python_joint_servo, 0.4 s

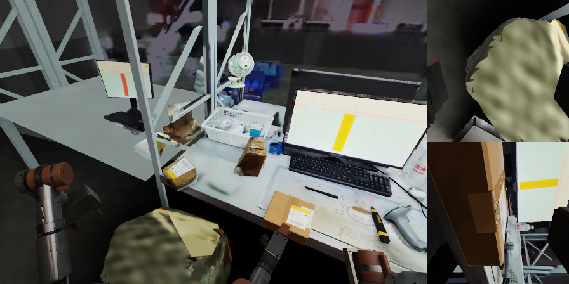R joints -61 93 16 -74 -52 117 16, 562 -234 52, 81 -58 -11, 3 -15 99, 72. L joints -115 -107 75 -120 23 120 -26, 587 443 109, 31 -1 -95, 61 -76 21, 72. Torso joints 503. Base. Camera 146 1 721, 83 0 -55, 0 -100 -1
right.servo_j([-1.069, 1.619, 0.271, -1.296, -0.913, 2.041, 0.278])
right.gripper.move(0.072)
left.servo_j([-2.003, -1.869, 1.302, -2.095, 0.395, 2.087, -0.461])
left.gripper.move(0.072)
torso.move(0.503)
base.move(0.000, 0.000, 0.000)

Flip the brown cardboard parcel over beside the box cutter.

right.servo_j([-1.084, 1.602, 0.113, -1.190, -0.929, 2.008, 0.323])
